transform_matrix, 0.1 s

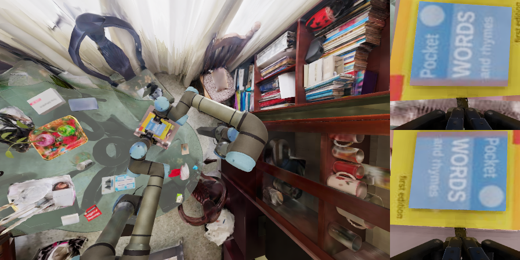R 454 -54 79, -7 15 -99, 91 42 0, 0. L 379 101 77, 7 -15 -99, -90 -43 0, 0. Camera 367 -52 996, -17 -16 -97, -59 -77 23
right matrix: -0.412 0.909 -0.066 0.454 0.896 0.417 0.151 -0.054 0.165 0.003 -0.986 0.079; gripper: 0.000
left matrix: 0.427 -0.901 0.070 0.379 -0.889 -0.433 -0.147 0.101 0.163 0.001 -0.987 0.077; gripper: 0.000

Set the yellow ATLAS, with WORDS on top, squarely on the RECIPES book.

right matrix: -0.418 0.905 -0.074 0.445 0.892 0.425 0.157 -0.053 0.173 0.000 -0.985 0.079
left matrix: 0.426 -0.902 0.078 0.376 -0.887 -0.433 -0.161 0.094 0.179 -0.001 -0.984 0.080
